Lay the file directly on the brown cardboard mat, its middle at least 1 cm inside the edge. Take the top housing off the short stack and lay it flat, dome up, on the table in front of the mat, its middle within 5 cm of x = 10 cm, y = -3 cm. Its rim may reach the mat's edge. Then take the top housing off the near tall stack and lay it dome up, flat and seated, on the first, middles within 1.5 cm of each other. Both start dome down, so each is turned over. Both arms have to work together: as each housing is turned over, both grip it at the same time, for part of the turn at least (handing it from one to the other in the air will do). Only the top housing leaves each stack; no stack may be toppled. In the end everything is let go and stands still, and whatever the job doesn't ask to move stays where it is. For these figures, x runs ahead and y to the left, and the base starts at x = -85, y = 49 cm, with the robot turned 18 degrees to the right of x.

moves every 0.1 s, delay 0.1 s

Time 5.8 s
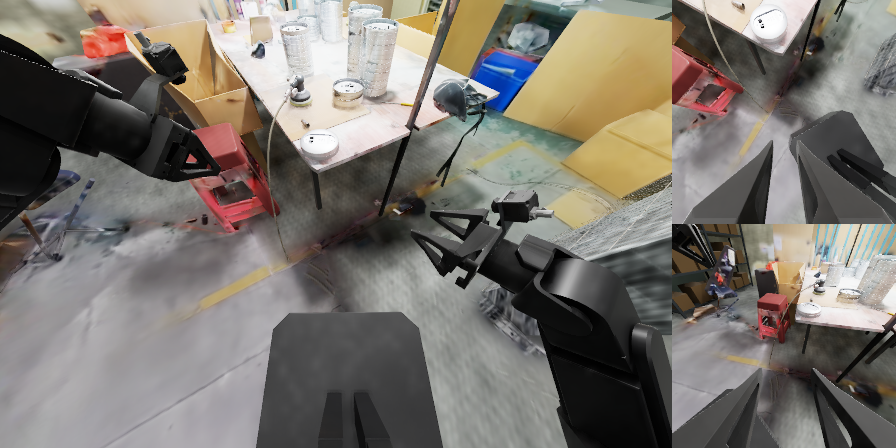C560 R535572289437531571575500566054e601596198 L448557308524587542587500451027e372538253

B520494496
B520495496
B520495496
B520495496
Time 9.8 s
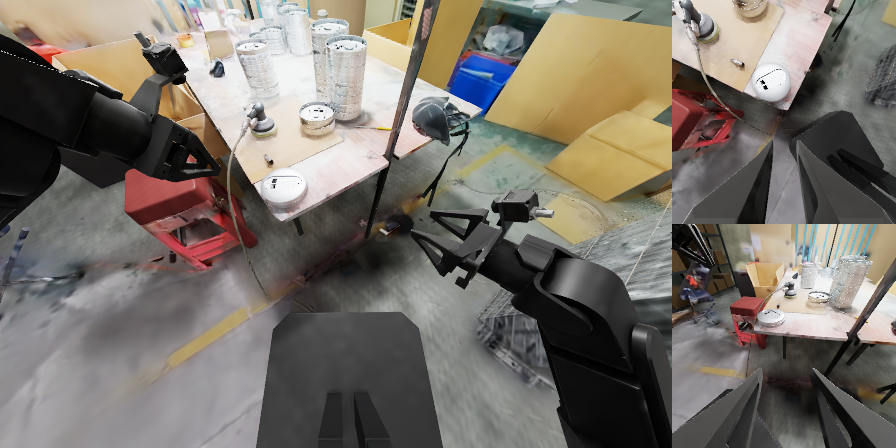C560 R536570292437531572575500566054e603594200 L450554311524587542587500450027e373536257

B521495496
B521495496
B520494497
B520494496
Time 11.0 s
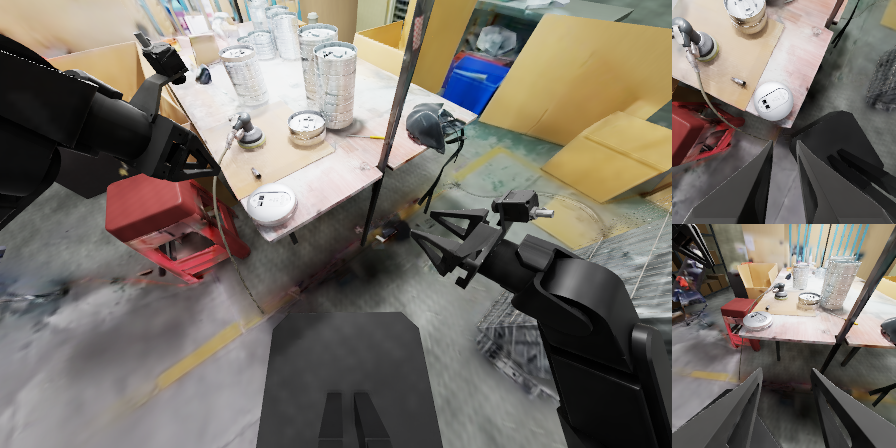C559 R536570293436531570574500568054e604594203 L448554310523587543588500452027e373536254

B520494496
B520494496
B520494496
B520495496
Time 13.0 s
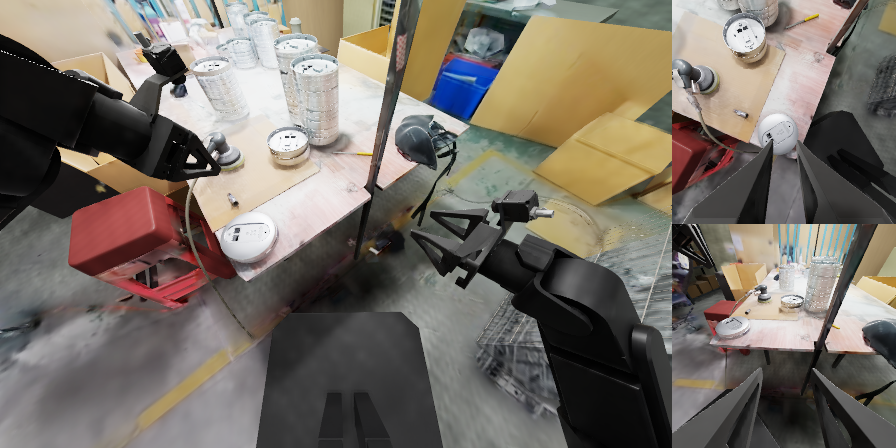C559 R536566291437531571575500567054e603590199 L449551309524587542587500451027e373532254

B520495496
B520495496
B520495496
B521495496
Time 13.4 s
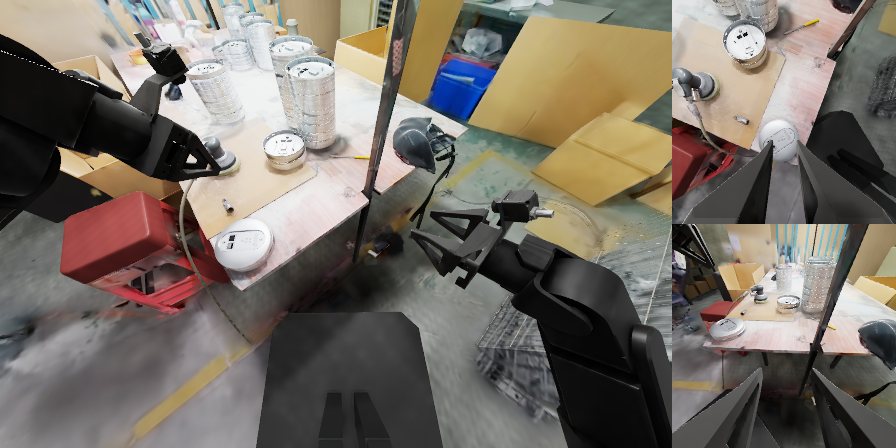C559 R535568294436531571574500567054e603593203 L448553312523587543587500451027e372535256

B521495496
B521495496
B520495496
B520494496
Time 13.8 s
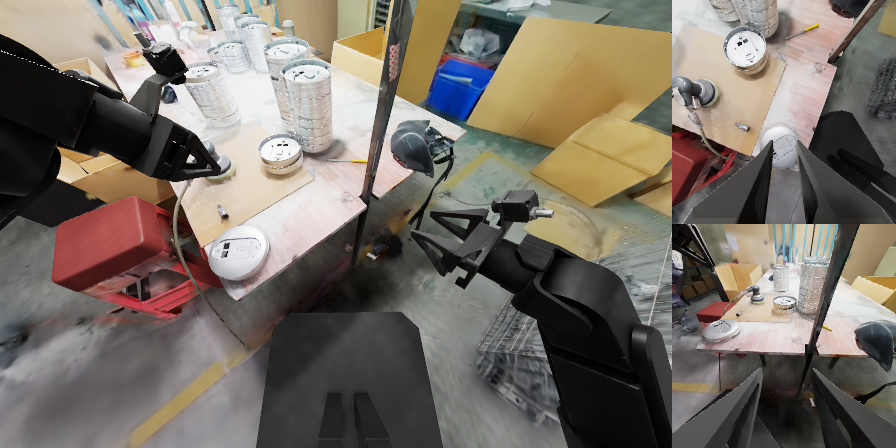C559 R535571293438531572576500565054e601595200 L449556312524587542586500449027e371537258

B520494496
B520494496
B520495496
B520495496
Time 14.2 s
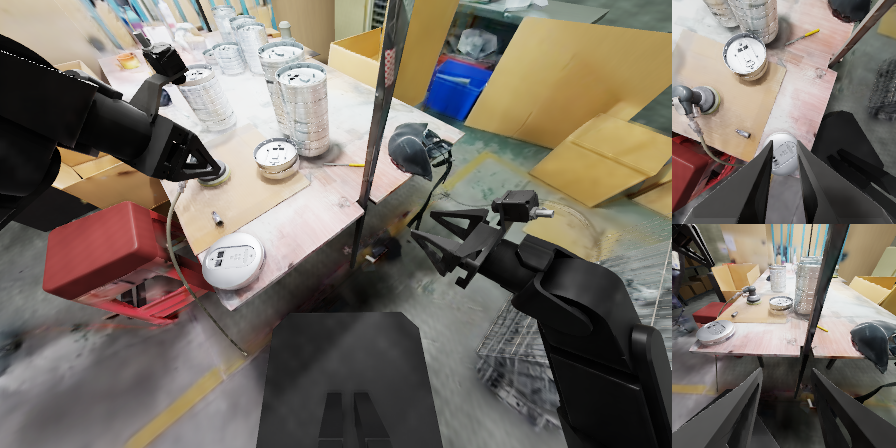C559 R537570293436531571574500567054e604594202 L450555310523587542587500451027e374536255

B520495496
B520495496
B520495496
B521495496
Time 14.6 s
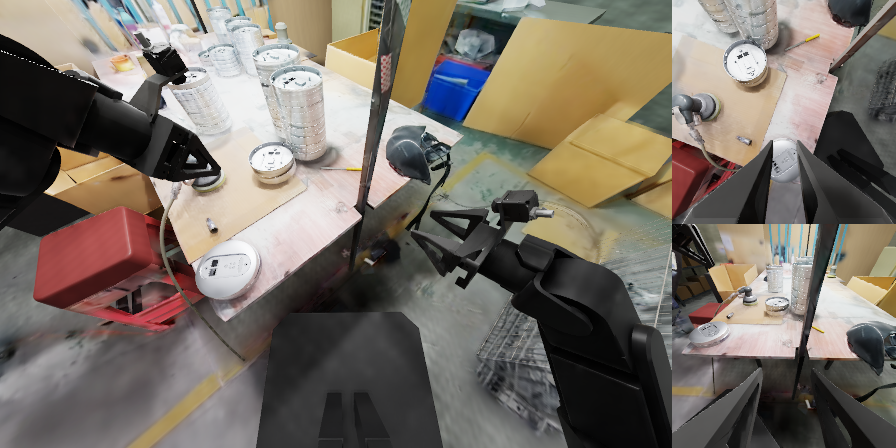C559 R536570292436531571574500567054e603594200 L448555310523587542587500451027e372536254

B521495496
B521495496
B520495496
B520495496
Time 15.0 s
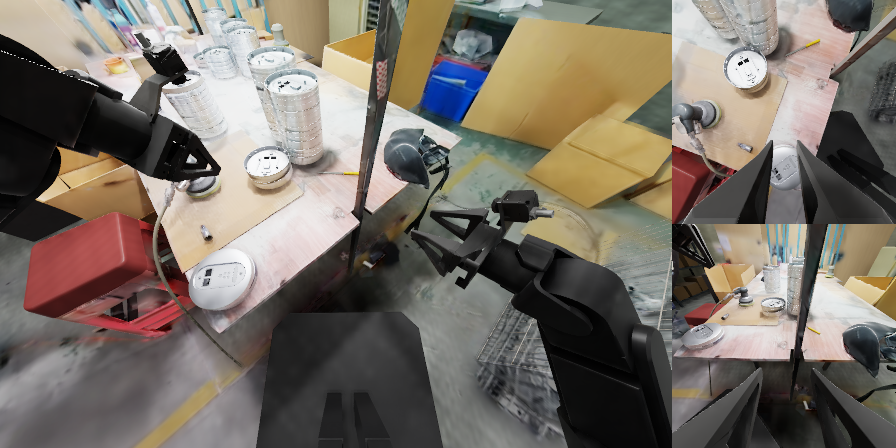C560 R537570294437531571575500567054e604594203 L450554312524587542587500451027e374536257

B520495496
B520495496
B520495496
B520495496
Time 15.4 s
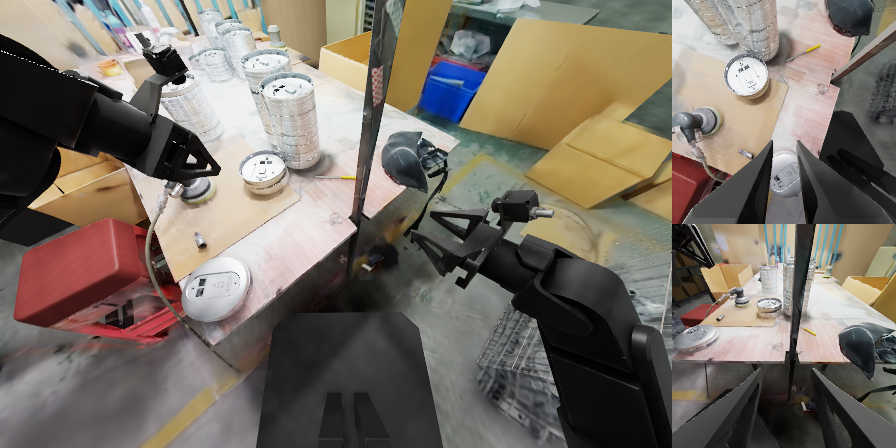C559 R536569290436531571574500567054e603593199 L448553308523587543587500452027e373535252

B520495496
B520494496
B520494496
B516496498
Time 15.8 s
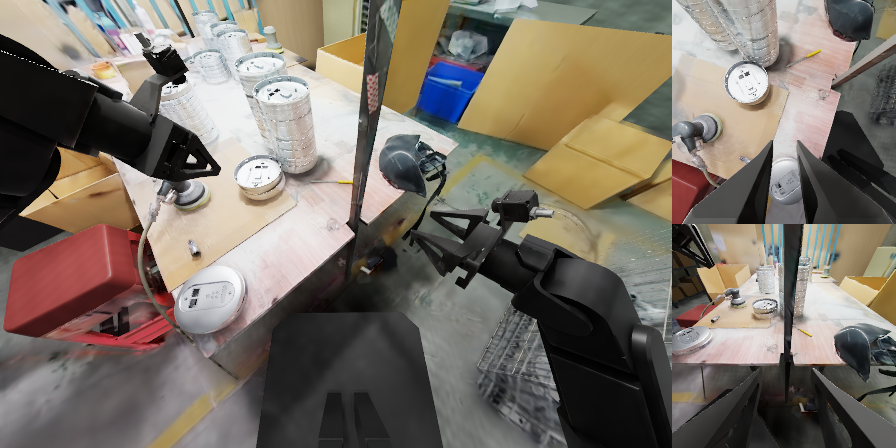C560 R535569293436531571574500567054e602593201 L448554311523587542587500451027e372535255

B511497499
B506498499
hold
hold
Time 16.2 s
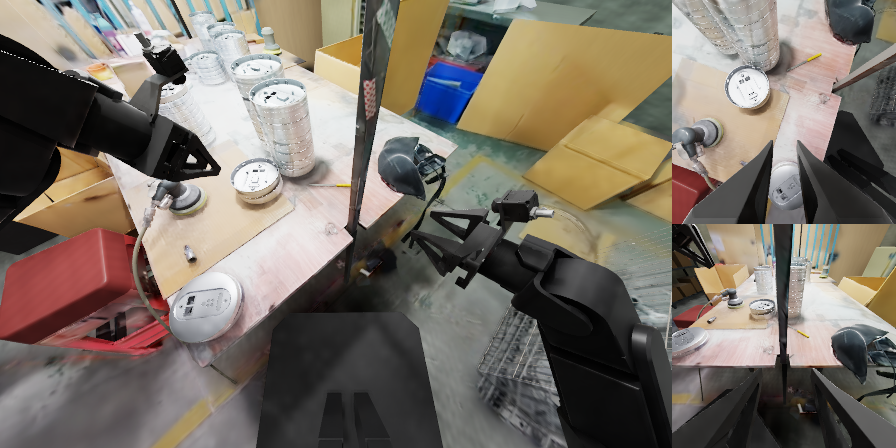C559 R536568292437531571575500567054e602592201 L449553310524587542587500451027e372534255

hold
hold
L509509508500505501512
L518518515500511503512
L522523519498512502507e510503524
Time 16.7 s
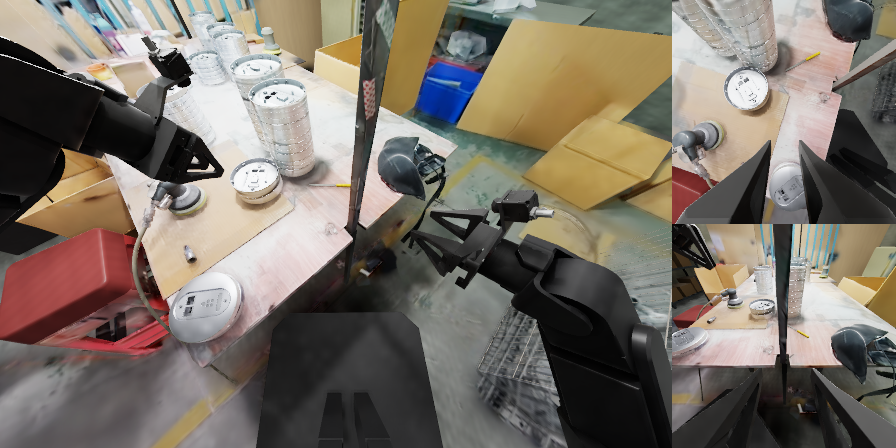C559 R536568292437531571575500567054e602592201 L450554311524588542584503446034e373535257

L524523521498511501500e511499526
L519523521499511504500
L522524519499511503500
L523523520498511502500
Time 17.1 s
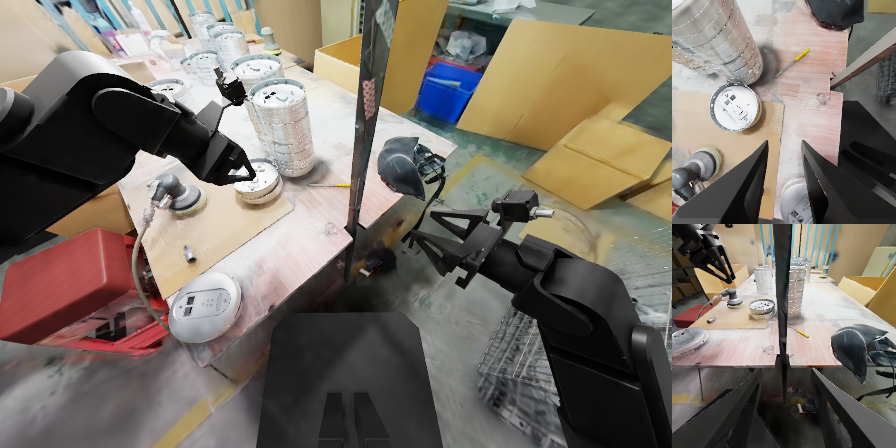C559 R536568292437531571575500567054e602592201 L459563318527589537573506432038e377536266

L523523521499511502500e515496527
L522522523500510502500e515492527
L518523520499511505500
L522525521499511503500
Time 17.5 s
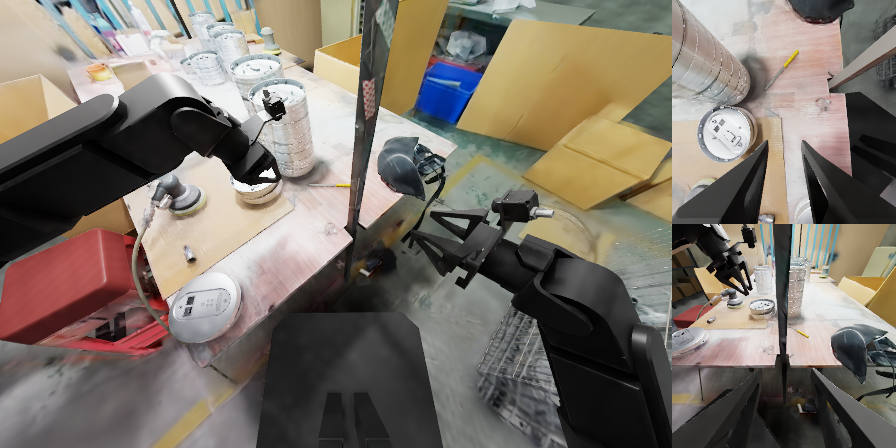C559 R536568292437531571575500567054e602592201 L467571325530590532560509421038e383536275

L523524521499511503500
L522523521499511503500e522499526
L522523523500511503500e523497527
L520523522499510504500
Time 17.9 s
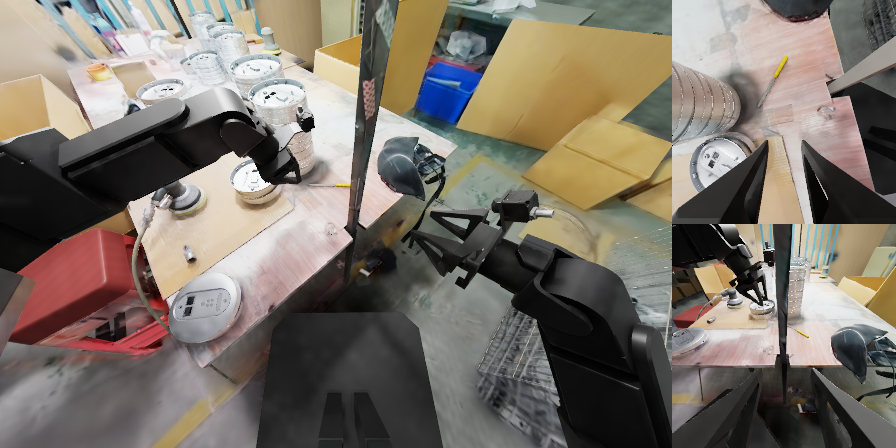C559 R536568292437531571575500567054e602592201 L476580332532591527544511411038e390538284

L521524522499510503500
L523524523500511503500
L521523522500510504500
L521523522500510504500
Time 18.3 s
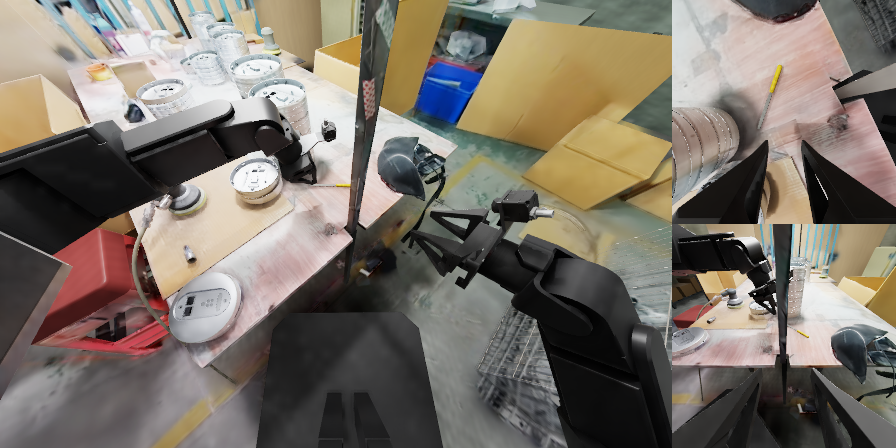C559 R536568292437531571575500567054e602592201 L485588340532592521528512405038e400538293

L521523522499510503500
L519522521499509503500
L512515515500505503500
L509512512500504503500
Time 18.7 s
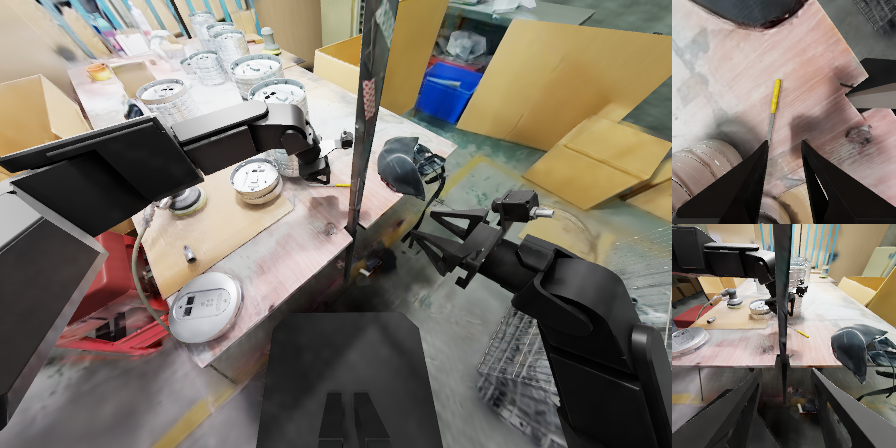C559 R536568292437531571575500567054e602592201 L493596347532593516513513402038e411539300

L510511511500505502500
L512511512500504502500
L511509509500504501500
L507508507500503501500
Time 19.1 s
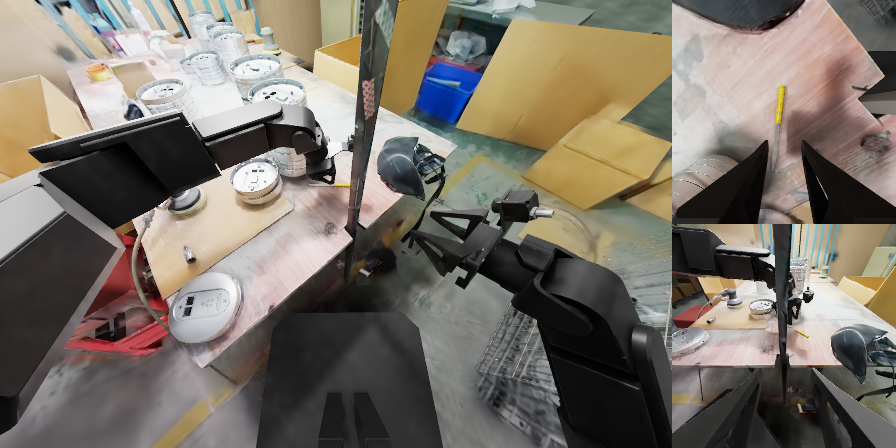C559 R536568292437531571575500567054e602592201 L496600350531594515506513401038e416539304

L505507506500503502500
L507506505500503501500
L508505506500503501500
L507505505
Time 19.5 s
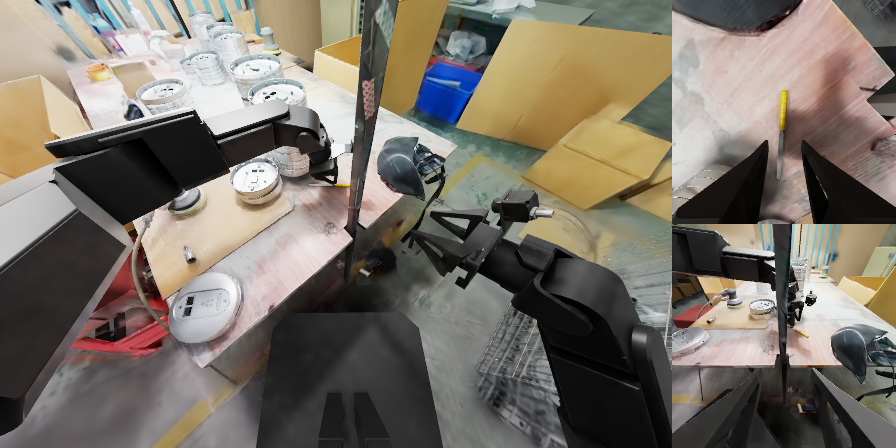C559 R536568292437531571575500567054e602592201 L498602352531594513501513401038e420539306

L506505505500502501500
L505503502
L503502502
L503501501
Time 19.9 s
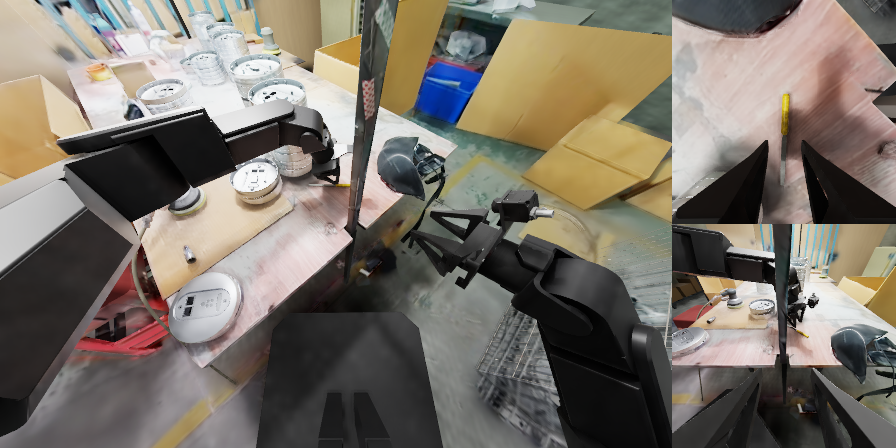C559 R536568292437531571575500567054e602592201 L499603353531594512500513401038e422539307

L503501500
L503501500
L503501500
L503500500
hold
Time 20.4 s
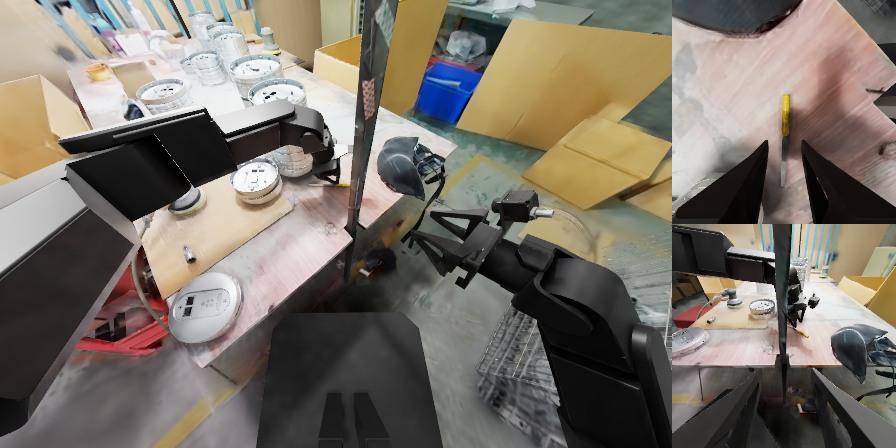C559 R536568292437531571575500567054e602592201 L500603353530594512499513401038e423539307

hold
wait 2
L504509500501502500500
L508518500501504500500
L511522498
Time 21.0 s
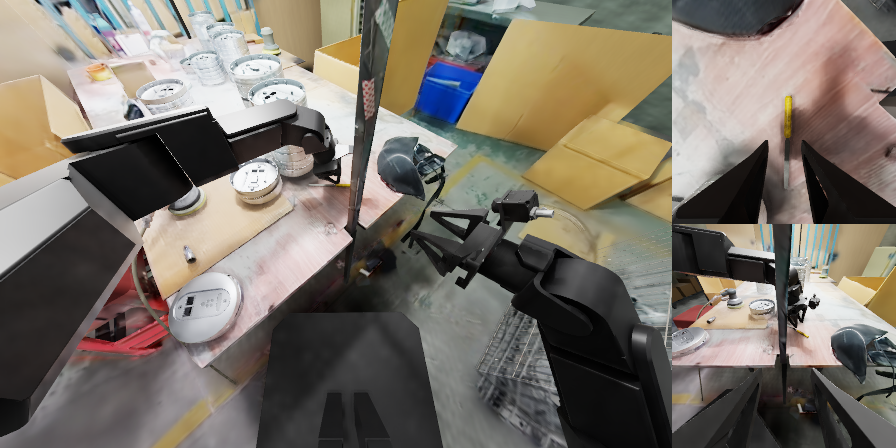C559 R536568292437531571575500567054e602592201 L501604354531594514497516401038e424539307

L509522500
L504520498
L499516498
L498512498
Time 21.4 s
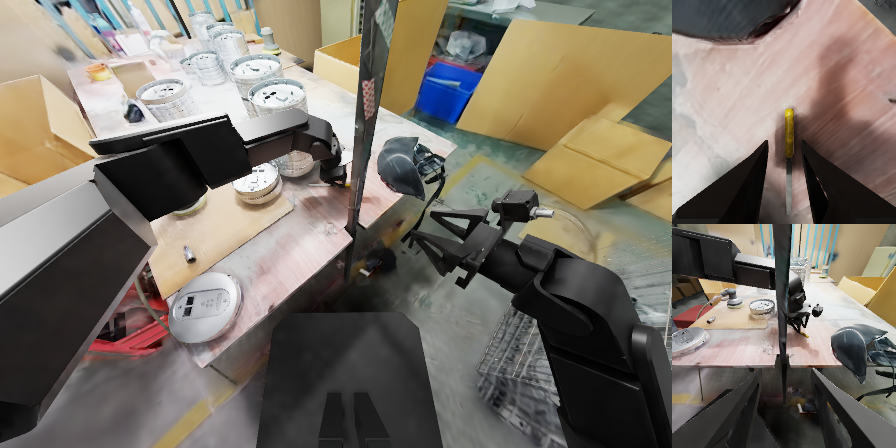C559 R536568292437531571575500567054e602592201 L504610355531594513495516401038e429541308

L499510497
L500510496
L501510496
L500509496499500500495
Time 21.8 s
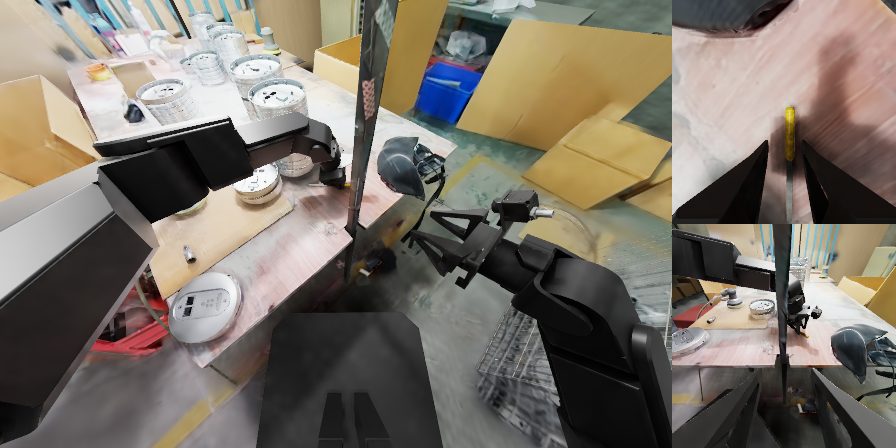C559 R536568292437531571575500567054e602592201 L503612356531594514496516401038e429542308

L500507496499500500495
L500505496499500500490
L500505496499500500490
L500505496499500500490
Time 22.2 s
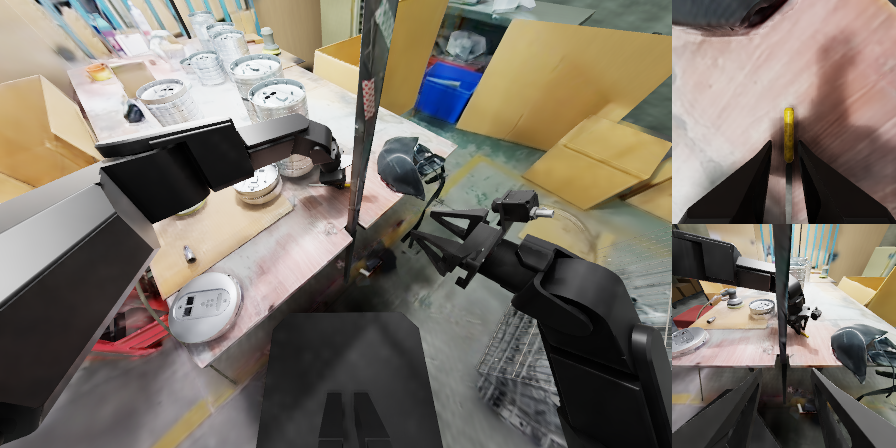C559 R536568292437531571575500567054e602592201 L504613355531594513495516401027e429542308

L500504497499500500490
L500504498499499500490
L500504499499499500491
L500503499499499500493
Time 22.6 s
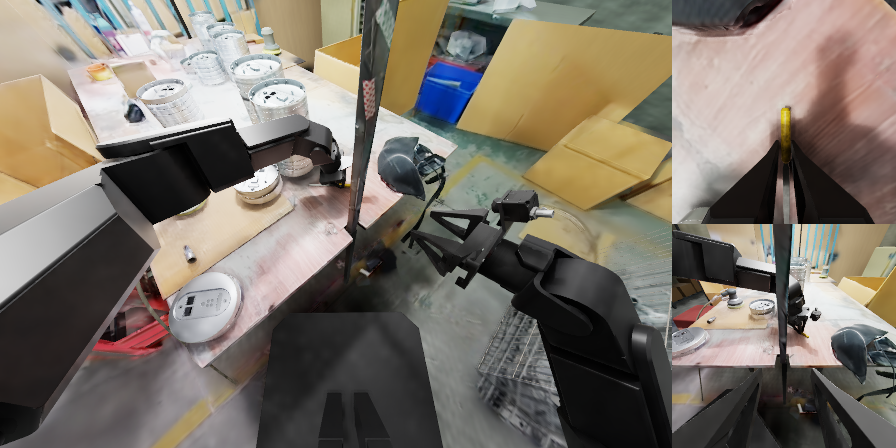C559 R536568292437531571575500567054e602592201 L504613355531594512494515401013e429543308

L499503499499499500494
L500503499499499500495
L499503499500500500495
L499503499500500500495
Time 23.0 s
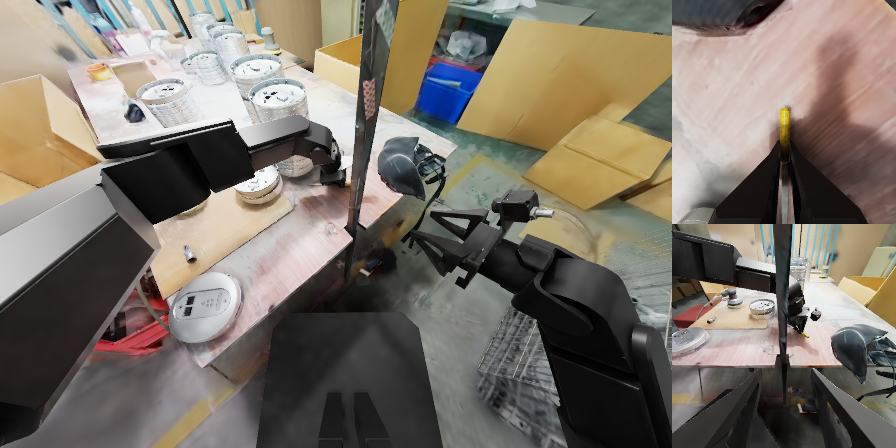C559 R536568292437531571575500567054e602592201 L504613355531594513495515401010e429543308

L496483497499500500505
L494463496
L496465501
L494475507504500499500
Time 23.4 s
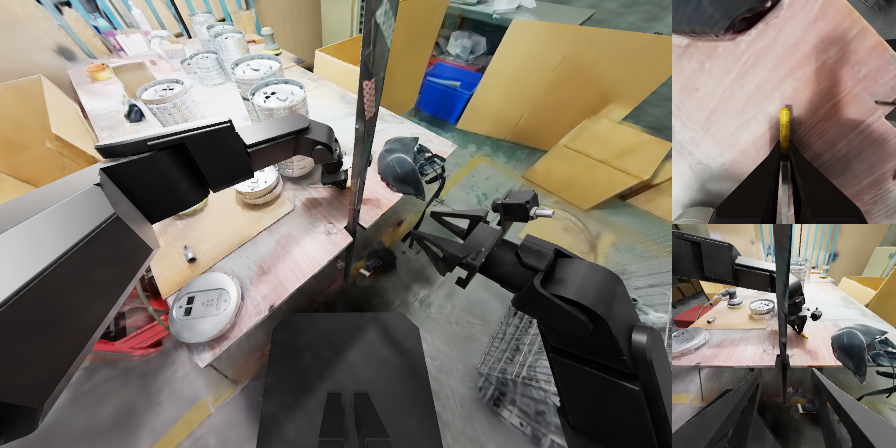C559 R536568292437531571575500567054e602592201 L505610351530595509494511401010e429542308

L493487507
L494491504
L494491504
L494491504
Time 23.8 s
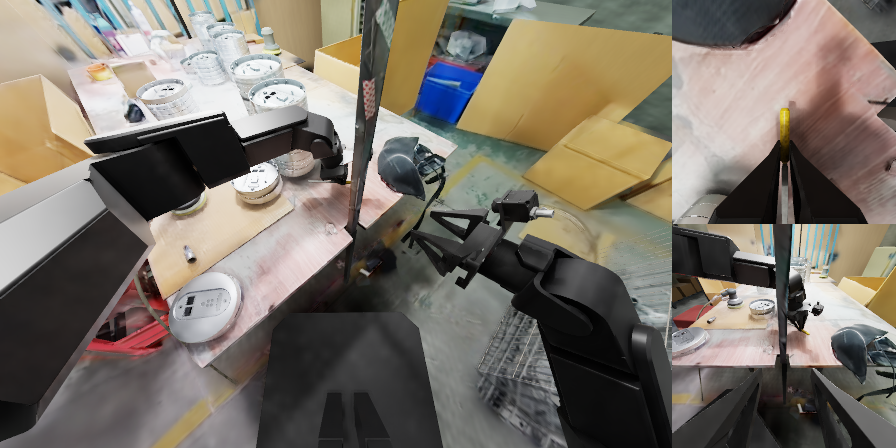C559 R536568292437531571575500567054e602592201 L504607352530595510495513401010e428540308

L495493504
L498494503
L500496501
hold
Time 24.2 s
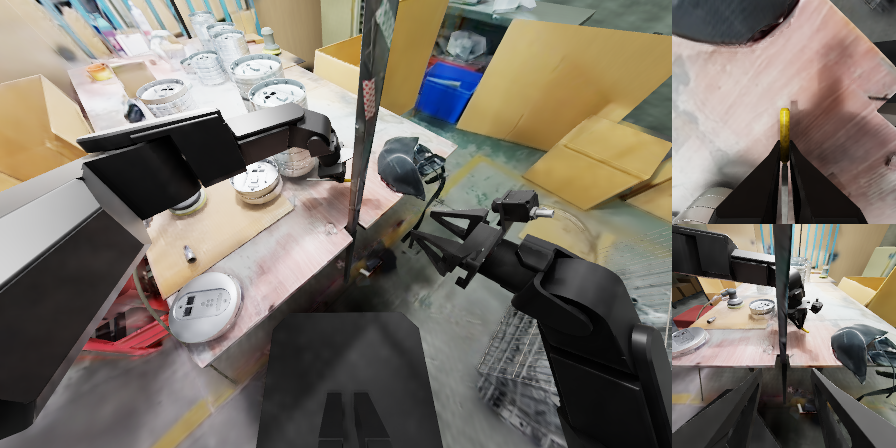C559 R536568292437531571575500567054e602592201 L503606353531594512495514401010e427540308

hold
hold
hold
hold
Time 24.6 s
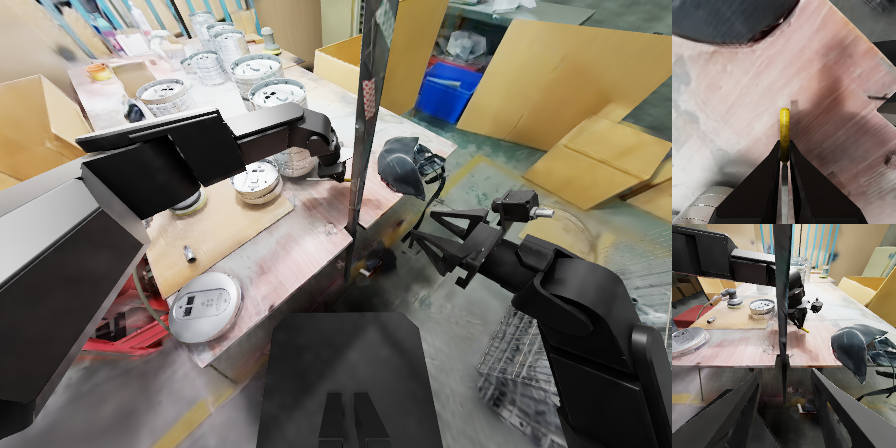C559 R536568292437531571575500567054e602592201 L503605353531594512495514401010e425539308

hold
L489500490
L478500480500498500500
L471501473
L483504478
L487505476498500499500
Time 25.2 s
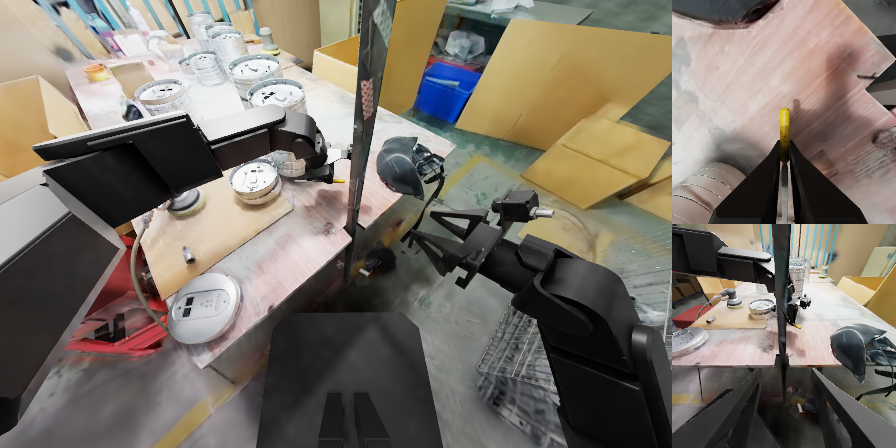C559 R536568292437531571575500567054e602592201 L494604349529594515498516401010e416539303

L483503475499498499500
L473504469499498499500
L481505478
L483503480498499500500
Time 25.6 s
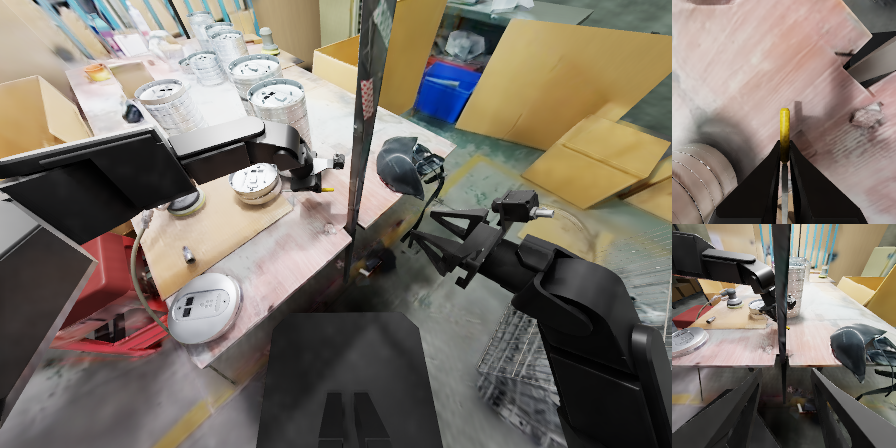C559 R536568292437531571575500567054e602592201 L485604341530594515501516401010e406540297

L479502480
L470504475499498499500e471506473
L465505480499497500500e470505471
L468504481499498500500
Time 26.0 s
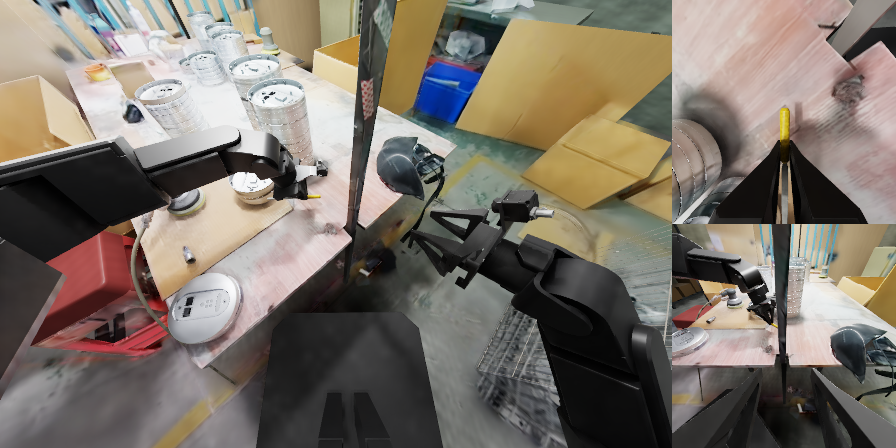C559 R536568292437531571575500567054e602592201 L476604334530594515504515401010e396540289

L468502485499498500500
L465503487499498500500
L464505488499497500500
L464505490499497500500
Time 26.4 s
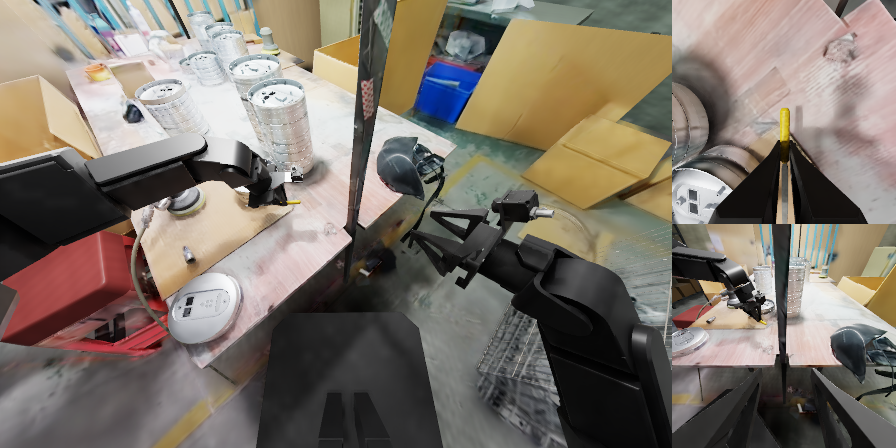C559 R536568292437531571575500567054e602592201 L462603330529594516508515401010e387538280

L464508490499497500500
L463510491499497500500
L473510492
L480516496
